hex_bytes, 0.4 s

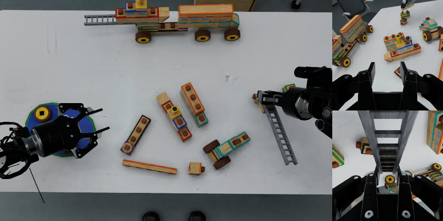R 277 884 283, -32 85 43, -95 -32 -8, 32. L -163 818 194, 79 44 43, 34 26 -90, 46. Camera 1005, 0 97 26, 100 0 0

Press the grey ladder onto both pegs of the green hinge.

7775F98448B46CA67AFFF7FD80480180080080077A
